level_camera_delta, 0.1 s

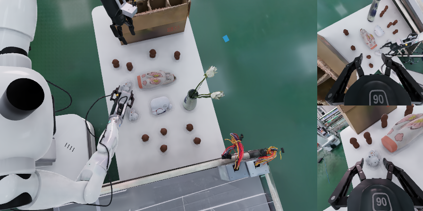R -192 1298 424, 10 53 84, 91 30 -30, 72. L -144 1046 601, 33 84 -43, -46 -25 -85, 69. Camera 1333, 0 97 24, 100 0 0

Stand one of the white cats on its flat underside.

R498502504500500501501 L500500500500500500501
